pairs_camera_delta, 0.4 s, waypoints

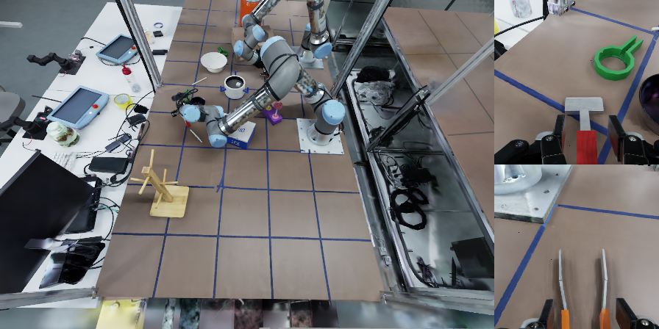R 172 -652 1476, 71 19 67, 20 87 -45, 60. L -378 -319 1216, -41 -29 86, 87 -41 27, 44. Camera 1014, 5 -47 -88

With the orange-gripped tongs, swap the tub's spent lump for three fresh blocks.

R: position x=+1 y=+7 z=+12 rotation rx=+0.1 ry=+0.4 rz=+0.1 grip=-2 | L: rotation rx=+0.0 ry=+0.2 rz=+0.2 grip=-1
